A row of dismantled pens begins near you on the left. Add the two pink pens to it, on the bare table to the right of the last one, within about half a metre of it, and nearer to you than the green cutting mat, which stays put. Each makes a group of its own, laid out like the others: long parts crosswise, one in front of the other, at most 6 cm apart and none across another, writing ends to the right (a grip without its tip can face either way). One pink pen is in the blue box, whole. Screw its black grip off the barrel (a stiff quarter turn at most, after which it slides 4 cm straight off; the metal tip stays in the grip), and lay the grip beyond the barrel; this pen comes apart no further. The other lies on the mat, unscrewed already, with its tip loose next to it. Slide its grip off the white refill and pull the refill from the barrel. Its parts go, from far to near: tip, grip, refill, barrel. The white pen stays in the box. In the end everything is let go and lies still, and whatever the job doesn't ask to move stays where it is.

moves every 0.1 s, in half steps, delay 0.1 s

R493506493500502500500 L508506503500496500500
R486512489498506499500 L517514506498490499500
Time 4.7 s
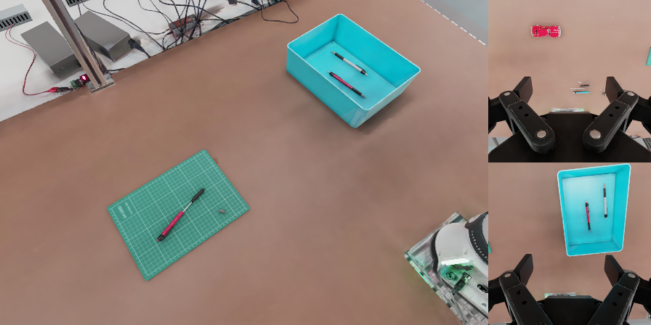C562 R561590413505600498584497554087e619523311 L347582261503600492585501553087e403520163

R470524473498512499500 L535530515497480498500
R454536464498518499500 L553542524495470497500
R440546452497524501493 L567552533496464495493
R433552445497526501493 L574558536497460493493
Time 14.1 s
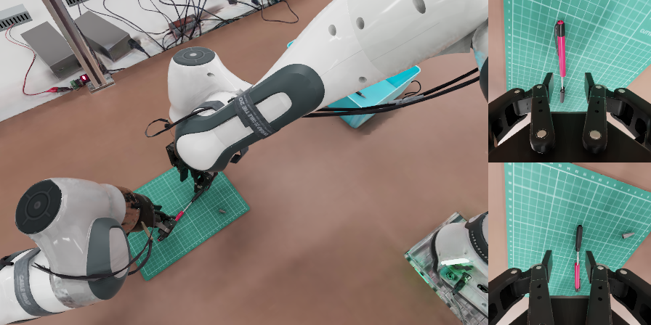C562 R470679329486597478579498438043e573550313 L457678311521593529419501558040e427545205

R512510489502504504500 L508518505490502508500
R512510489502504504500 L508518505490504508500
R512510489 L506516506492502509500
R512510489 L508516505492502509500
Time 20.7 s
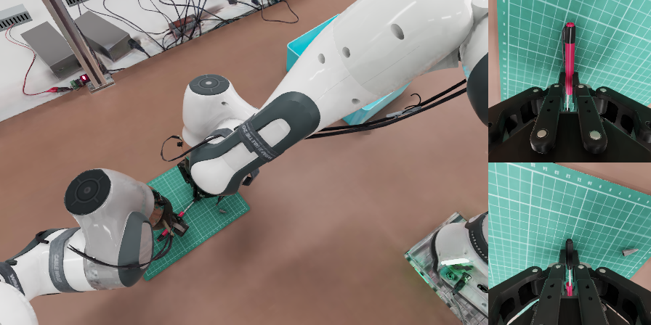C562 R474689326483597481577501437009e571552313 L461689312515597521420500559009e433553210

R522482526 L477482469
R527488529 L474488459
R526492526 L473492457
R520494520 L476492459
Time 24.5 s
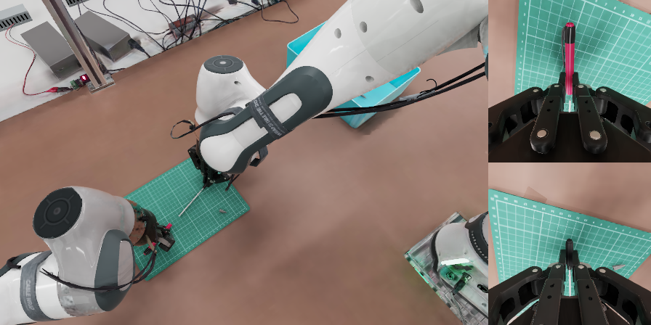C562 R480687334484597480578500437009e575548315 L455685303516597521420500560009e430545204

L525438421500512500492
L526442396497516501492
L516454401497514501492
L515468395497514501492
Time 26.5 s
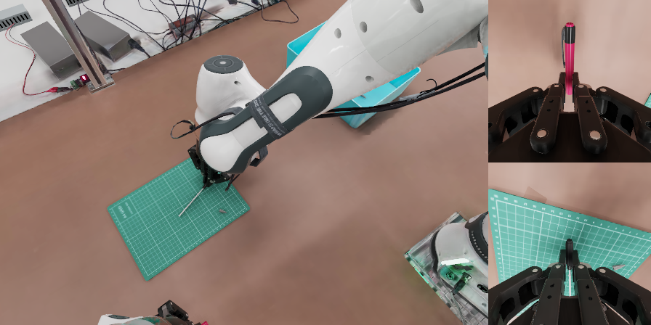C562 R480687334484597480578500437009e575548315 L480678250522597513445501583009e431528179

L487548473
L484552485
L484554492
L489544495
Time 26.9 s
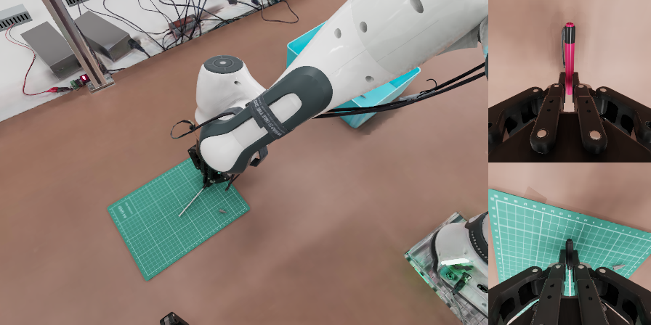C562 R480687334484597480578500437009e575548315 L479683246522597514446500584009e432529182

L496532500
L501522503
L502518504
L502512504
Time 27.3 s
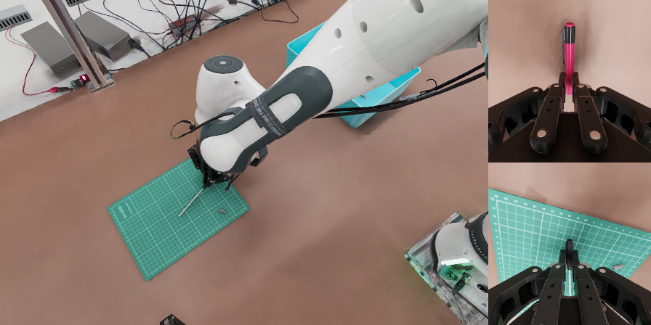C562 R480687334484597480578500437009e575548315 L478689245521597514446500584009e433532187

L502506501
hold
hold
L500498500501502498519
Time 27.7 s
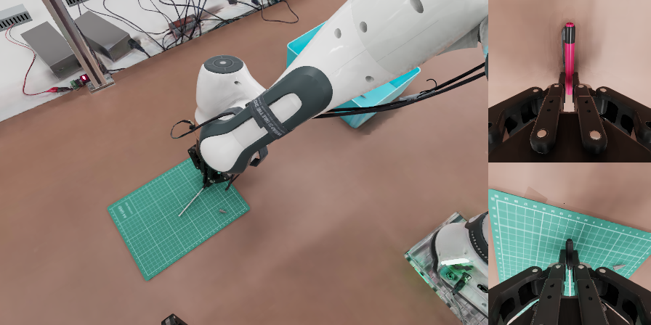C562 R480687334484597480578500437009e575548315 L478690245521597514446500584009e433533188

L500496500501502498519
L497496501500502500519
L496498500500502500509
L497496498
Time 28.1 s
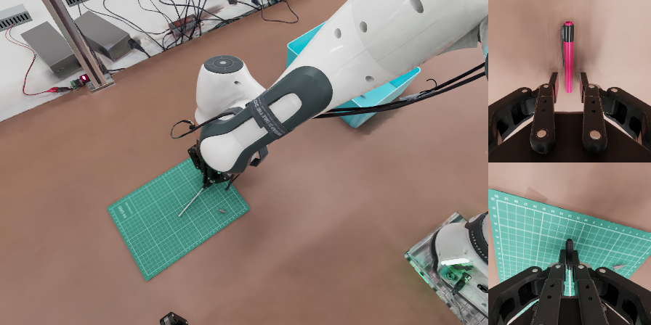C562 R480687334484597480578500437009e575548315 L479689246522597514446500584028e432533189

L498494496
L499482497
L499468497
L498450499
L498432499
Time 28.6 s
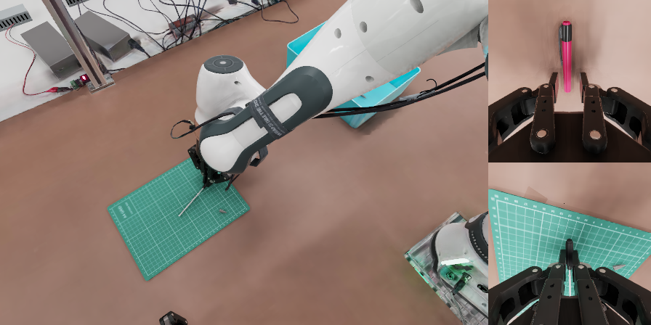C562 R480687334484597480578500437009e575548315 L478689246522596514446500584028e432533188

L496430510499498502500
L495434516499494502500
L486450536499490502500
L482468555497486501500
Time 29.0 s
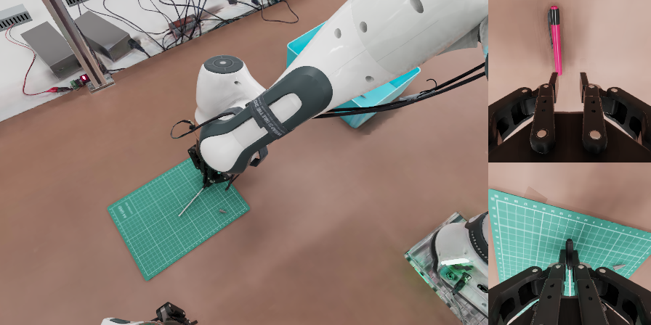C562 R480687334484597480578500437009e575548315 L478681250522596515446499584028e431529183

L480480573497484501500
L482486584494484501500
L485494587494484501500
L488500590496484502500
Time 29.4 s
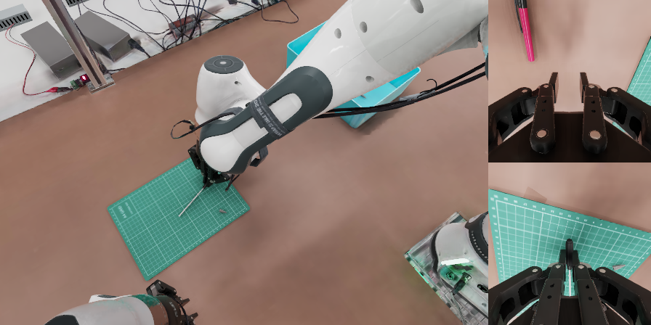C562 R480687334484597480578500437009e575548315 L474677262522596517440499580028e430529183

L490504591496484502500
L491506592496484502500
L496508566495488504500
L495506568495486504500
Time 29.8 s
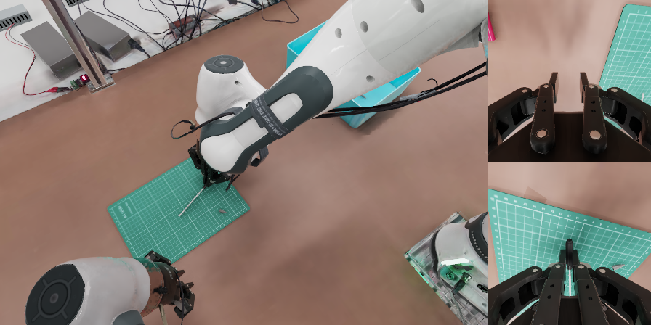C562 R480686334484597480578500437009e576548315 L471676276521596519435500576028e431532188

L491504573495486504500
L489500583496484502500
L491500566496488502500
L491500570497488505500
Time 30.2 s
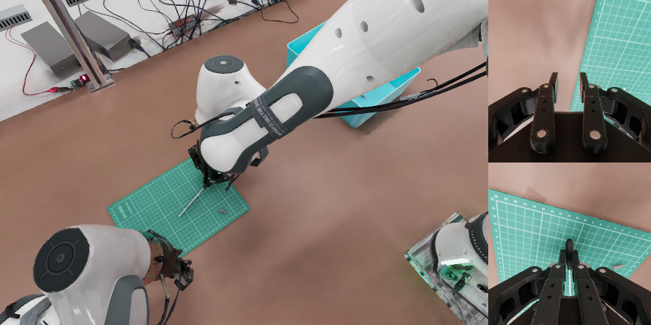C562 R480686334484597480578500437009e576548315 L469676287520596520430500572028e432536193

L488502575495486504500
L487500577495484504500
L486500586497484505500
L482500591497484505500
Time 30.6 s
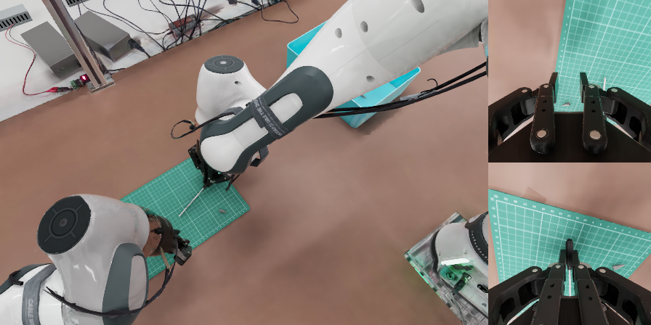C562 R480686334484597480578500437009e576548315 L467676297520596520426501568028e432540197

L489502569497488505500
L491506566497488505500
L492508564496488507500
L497520560494490506500
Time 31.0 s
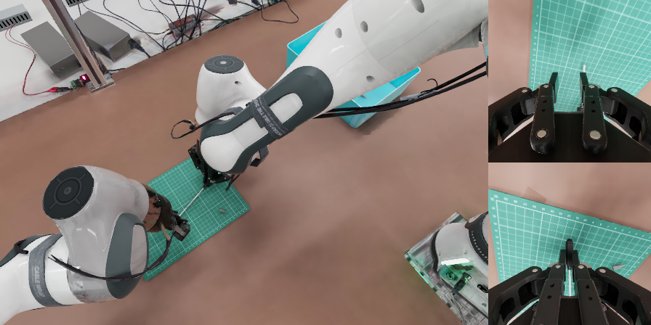C562 R480686334484597480578500437009e576548315 L465676308519596522423501564028e434544202

L503530559496490507500
L504528543497492505500
L507534533497494505500
L510532525497496505500
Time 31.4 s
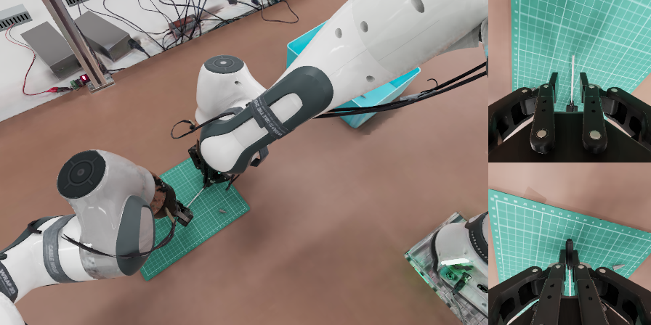C562 R480686334484597480578500437009e576548315 L466679316518596522421501561028e435550207

L511528524497496505500
L508516517497496505500
L507514514497496505500
L506514509497496505500
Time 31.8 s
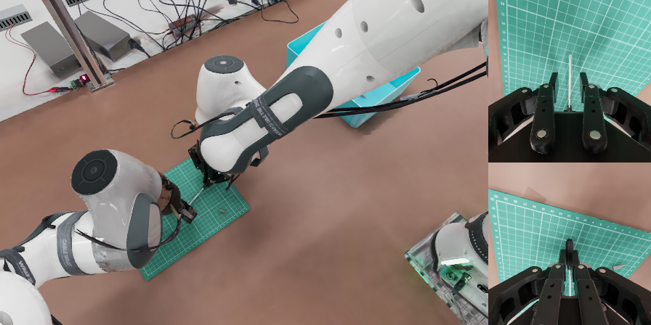C562 R480686334484597480578500437009e576548315 L467684318518596522421501561028e436554210

L506514506497496505500
L504514505497496505500
L505514503497496505500
L505516503
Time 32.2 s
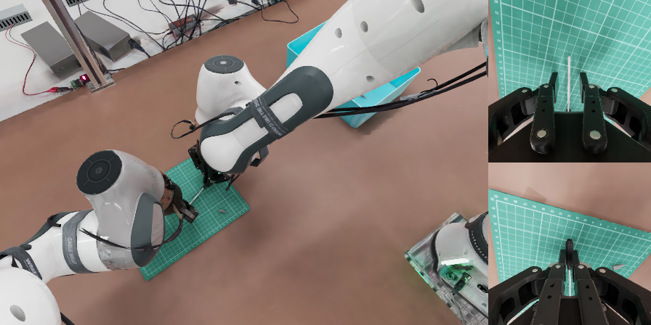C562 R480686334484597480578500437009e576548315 L467686319517596521421501561028e437556211

L505514503
L505508503
L504504505
L504498505
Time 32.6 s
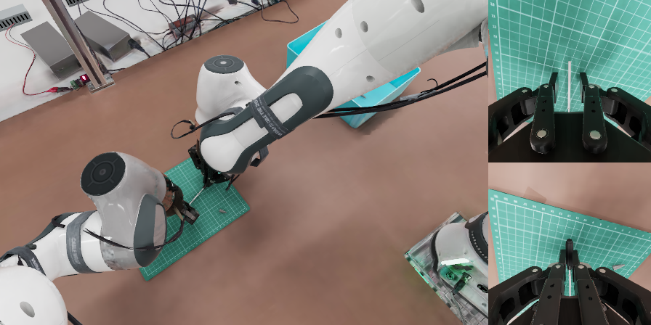C562 R480686334484597480578500437009e576548315 L467689319517596521421501561028e437558212

L504496505
L504496505
L505498503
L503498502
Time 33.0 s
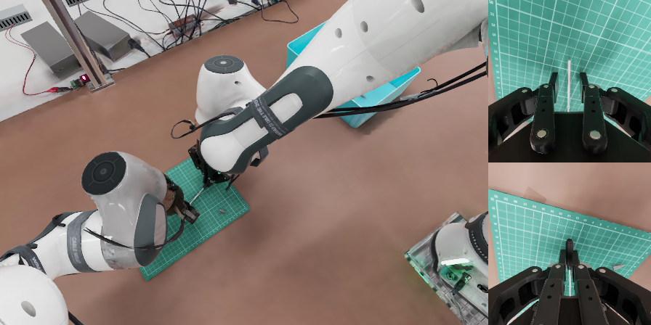C562 R480686334484597480578500437009e576548315 L467688319517596521421501561028e437558212

hold
hold
hold
L496502500
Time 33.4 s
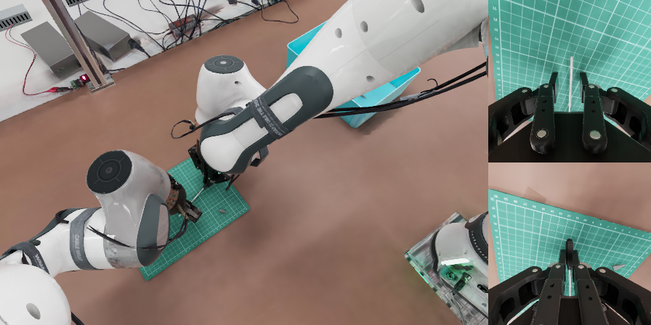C562 R480686334484597480578500437009e576548315 L468688319516597521420500560028e438558212

L496500500
hold
hold
hold
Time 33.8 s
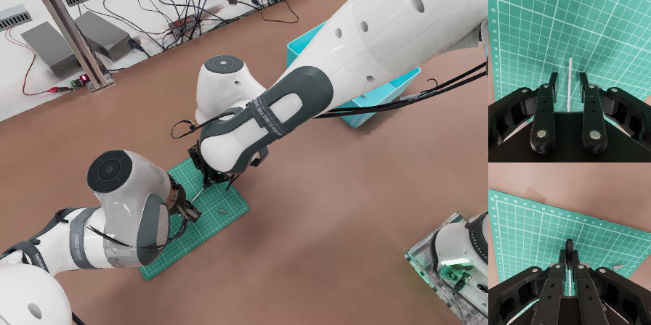C562 R480686334484597480578500437009e576548315 L467688319515597521420500560028e438558212

hold
L501500498500500500488
L501500498500500500488
L501500498500500500484
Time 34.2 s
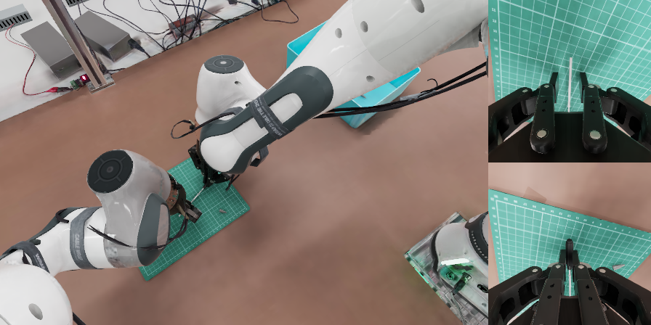C562 R480686334484597480578500437009e576548315 L468688319515597521420500560022e438558212

L501500498500500500495
L498500499500500500492
L498502499
L498502499500500500494
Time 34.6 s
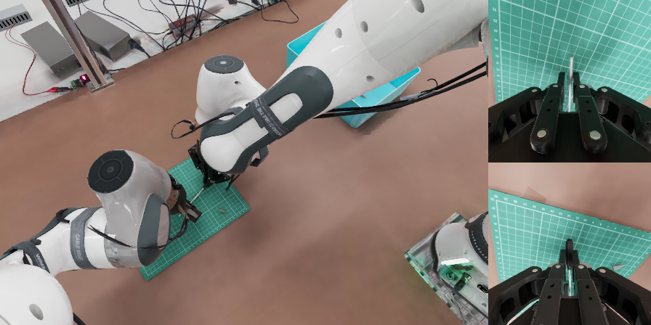C562 R480686334484597480578500437009e576548315 L468688319515597521420500560009e438558212

hold
L499502497500500500494
hold
L500502500501500498495
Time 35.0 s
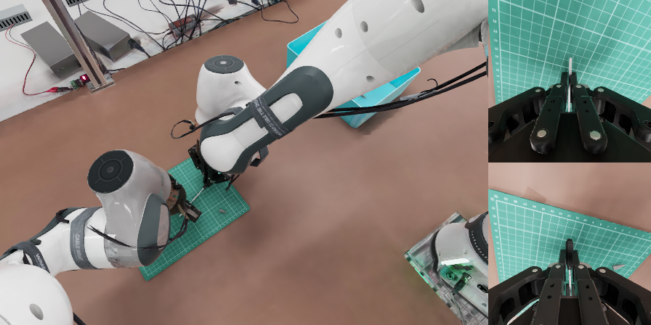C562 R480686334484597480578500437009e576548315 L468688319515597520420500560003e438558212

hold
R502500504 L498500496
R506500506 L495500492
R508498510 L490498486
R512498515 L486498481
R515496521 L481496474
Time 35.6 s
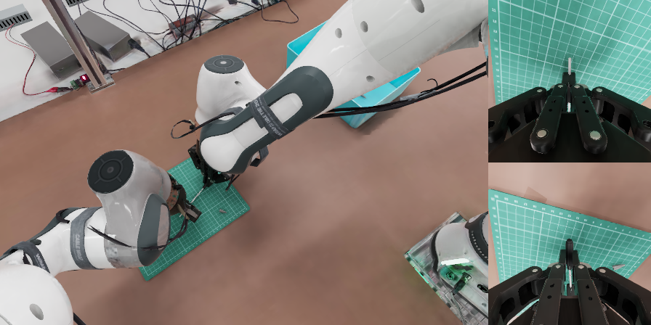C562 R480686334484597480577500437009e576548315 L468689319515597521420500560002e438558212

R520496525 L477496466
R524494529 L472494458
R527494532 L468492453
R529494533 L468492453
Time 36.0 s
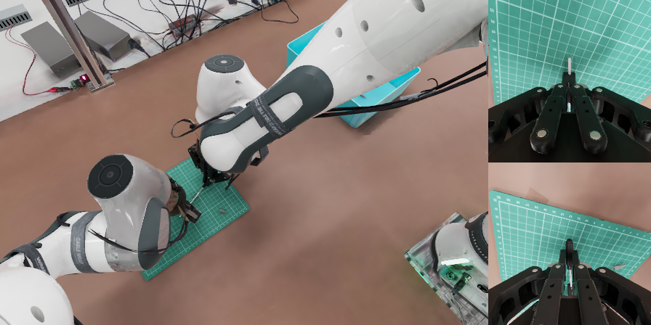C562 R480686334483597480577501437009e576548315 L467689319515596523420498559002e438558211

R531496537 L466494450494502498498
R536498540 L465494447494502498498
R539498544 L463496446494502498498
R542500546 L463496443494502498498
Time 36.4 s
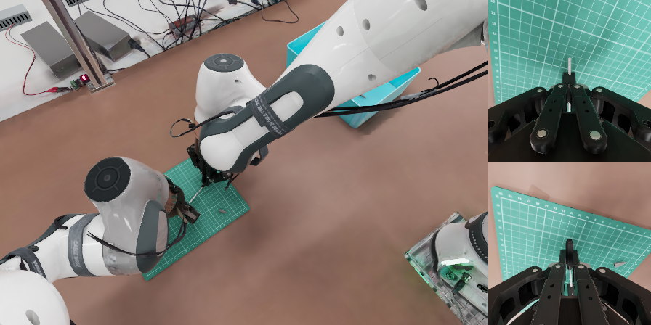C562 R479685334483596480577501437009e576548315 L467688319514596524419497559002e438557211

R544500550 L461498442492502497498
R546502551 L461498439491502499498
R549502553 L462498438491504499498
R551504554 L462500438489504498498
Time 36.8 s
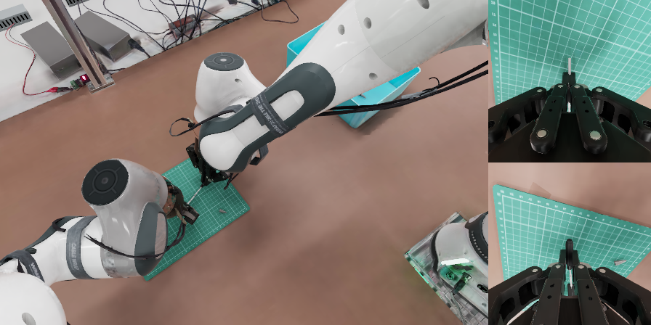C562 R479685334482596480577501437009e576548316 L466687319514596525419497559002e438556210

R548504552 L464500441491504499498
R531498529 L478488460495504497498
R516492508 L494482472498504496498
R509490496498494499491 L498482477498504496498
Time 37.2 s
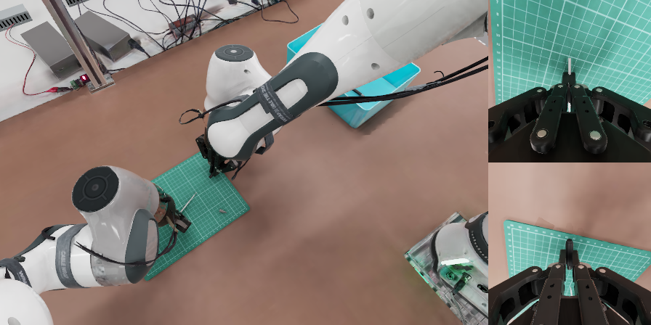C562 R484686341483597481576501435009e578547318 L461689314513597522419498559002e436554209

R509490494498494499491 L500484481499504494498
R509492494 L501488487
R507494497 L502494494
R504498498
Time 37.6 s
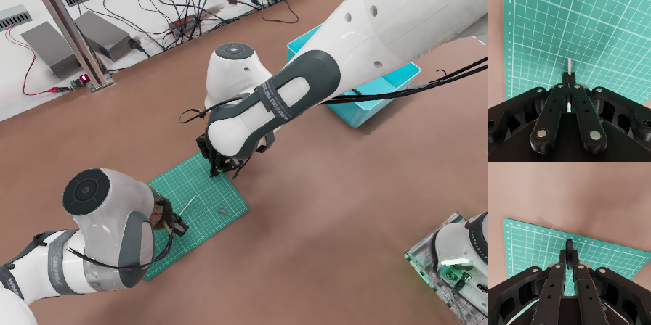C562 R485685341484597480577500437009e578547318 L461687311515597521420500560002e435551208

L501504503
L502504504
L502504504
L501504506
L500504504
L500504504
L500504504
L500504504
L500504504
L500504504
L500504504
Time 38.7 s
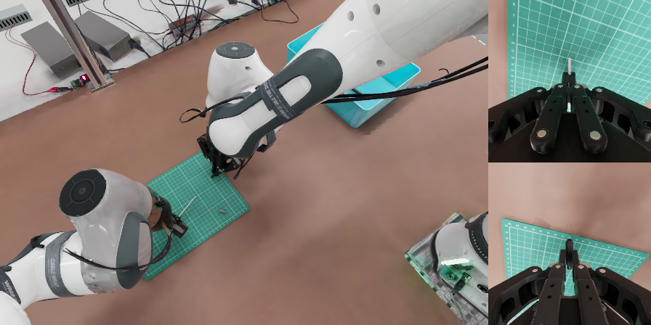C562 R485685341484597480578500437009e579546317 L461687310516597520420501560002e434551208

L501504506
L500502507
L500500507
L500500507
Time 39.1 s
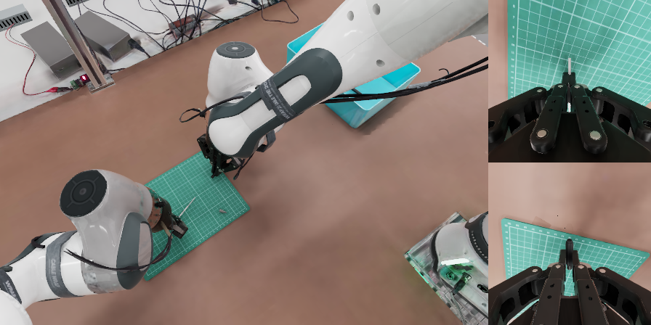C562 R485685341484597480578500437009e579546317 L461687310516597520420501560002e434551208

L500500507
L501500506
L501500506
hold
R496494491 L500490493
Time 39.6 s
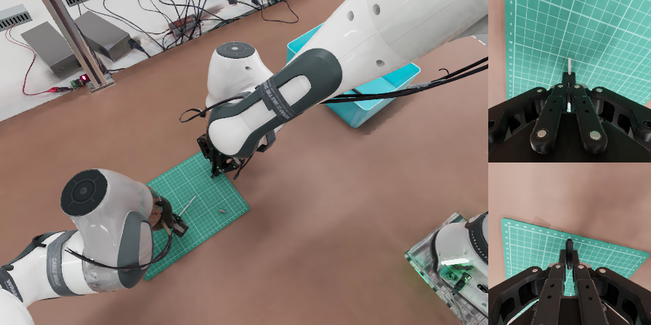C562 R485685341484597480578500437009e579546317 L462687311516597521420500560002e435551208

R495484482500502500491 L498478480499502502498
R494466458500506500491 L499456457499506502498
R492448438500510500491 L499434435499510502498
R495442419500512500491 L497428408499512502498
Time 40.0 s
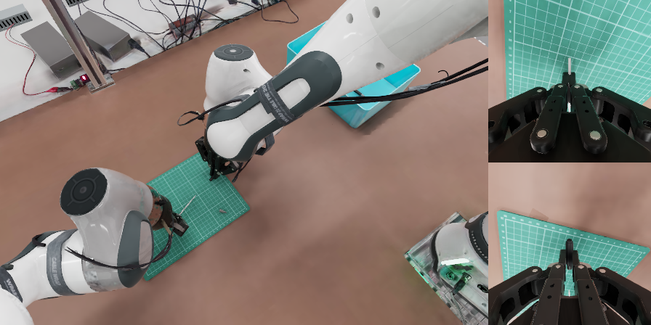C562 R484684337484597479578500437009e578546316 L462686311516596521421500561002e434550207

R501442406501514498491 L494428387497512501498
R510452414501514498491 L491440385497512501498
R513466416503516499491 L489458379497512501498
R514480419503516499491 L487472375499514502498
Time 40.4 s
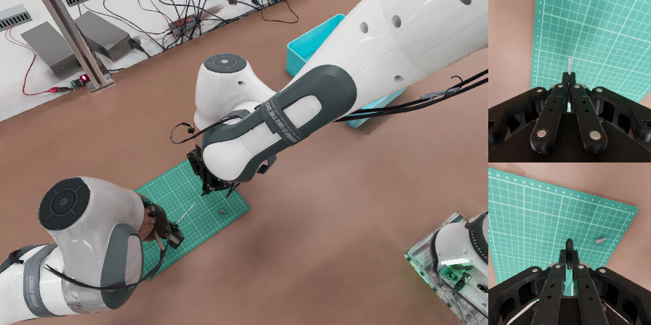C562 R481677324483596479575499434009e580542309 L462678302517596520424500565002e432542200

R513488416504518500491 L487482371499514502498
R511492412503518502491 L488486367499514502498
R509492408503518502491 L486486365498516499498
R508490410503516502491 L484484366498516499498
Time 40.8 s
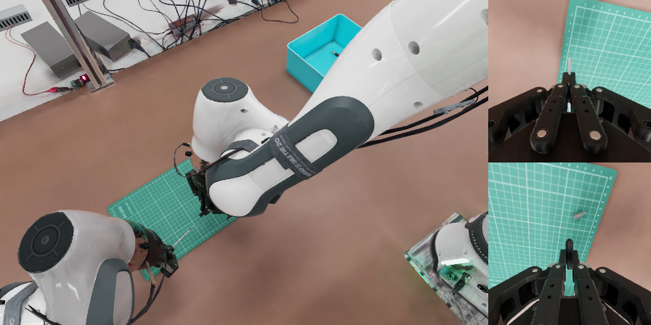C562 R481677310483597481571499429009e580540304 L461678288518597519429500570002e430536194

R509488434502514501491 L482482391500512500498
R508486436503514502491 L481480396499512502498
R509486434503516502491 L483480397500512500498
R506486423503516502491 L485482390500512500498
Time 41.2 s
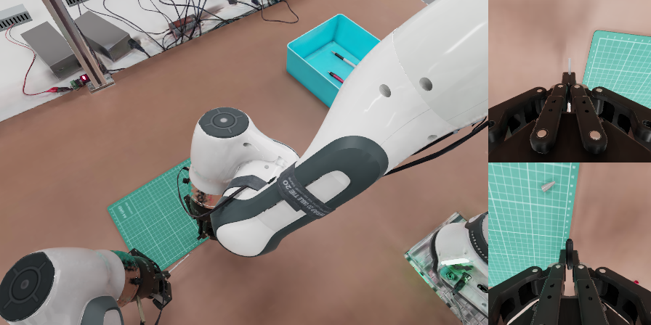C562 R480677297482597481567498426009e580539298 L460678275520597517434500575002e428532188

R508486439503514502491 L484482407502510501498
R509488434503514502491 L481482407501510503498
R507488433503514502491 L481482407502510501498
R506488431503514502491 L482484405500512500498
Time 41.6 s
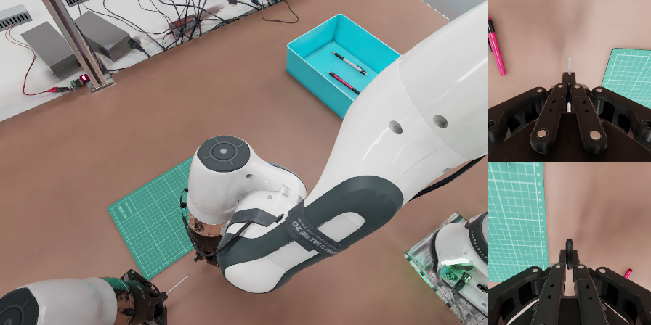C562 R479678285481597482563498422009e579539293 L460678265521597516438501578002e426528183

R504488419503514502491 L481484403502512501498
R503490417505514503491 L479486403501512503498
R503492433505512503491 L479484418501510503498
R494504439506512502491 L485490424501510503498
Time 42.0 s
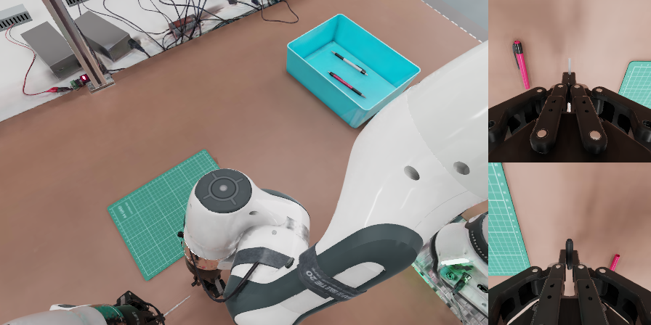C562 R479677271480596483558497419009e579539287 L460678254522597514442501581002e426526179

R487512446506510502491 L491496432502508501498
R485514464505508503491 L491498444502506501498
R472524470505506503491 L499508457501506503498
R464532479505506503491 L502512471
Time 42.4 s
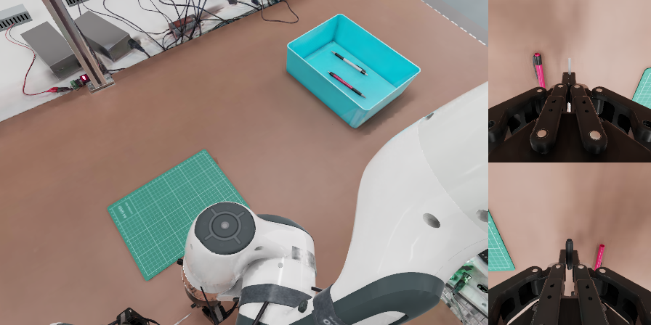C562 R479678262480597484555498417009e579539282 L461679247523596514445501583002e426525176

R459534483505504503491 L505516477
R458534485505504503491 L505522484
R460530489 L506526490
R463526491 L507524497
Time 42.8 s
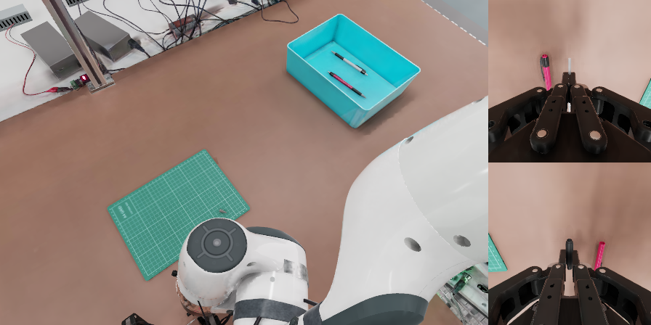C562 R477681259480597485554498416009e576542280 L463681245522596514446501584002e427526177

R467520493 L508522503
R472516496 L505516503
R472514496 L505516503
R472514496 L506514502
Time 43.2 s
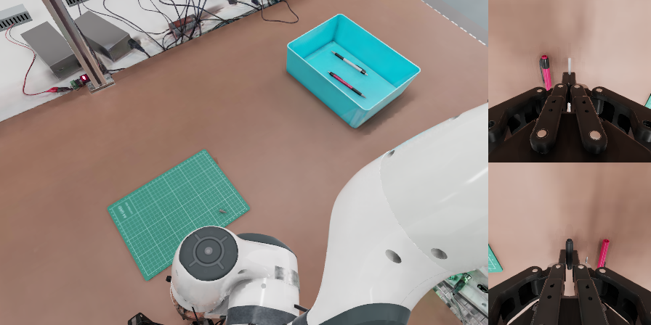C562 R474684257480597485554498416009e573545279 L464684246522597513446501584002e428528181

R474514496 L506512502
R478514498 L503510499
R481510500 L499506497
R483508501 L498502496
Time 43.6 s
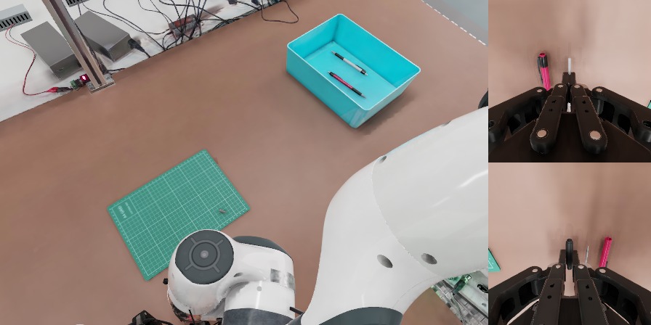C562 R473685257480597485554498416009e572546278 L465685247522597513446501584002e429529183

R483506501 L496500495
R483504501 L496500495
R486504500 L495500492
R491504499 L495500492
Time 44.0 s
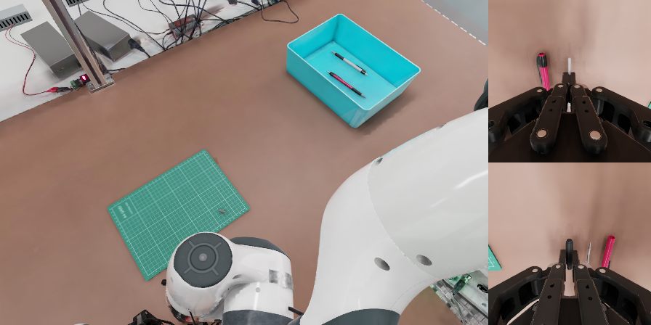C562 R472686257479597486554499416009e571547278 L466686247522597513446501584002e429529183

R496504500 L494500494
L494500494
L493500493
L494500494
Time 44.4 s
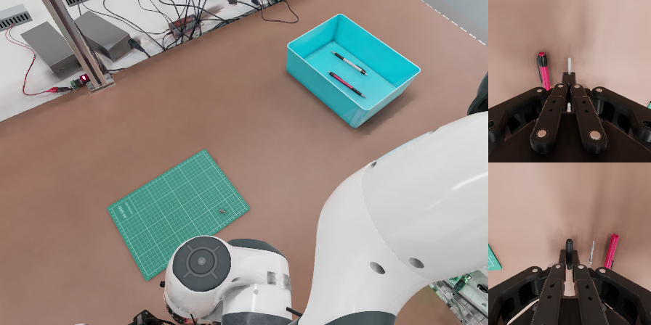C562 R471686257479597487553500415009e571548278 L466686247522597514446501584002e429529183

L494500494
L498498496
hold
hold
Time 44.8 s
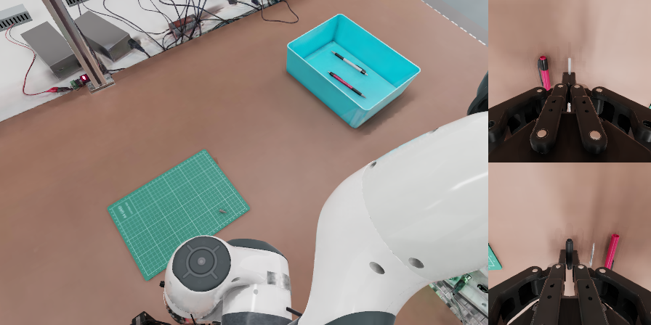C562 R471686257478597487553500415009e571548278 L465686246522597513446501584002e429529183

hold
hold
hold
hold
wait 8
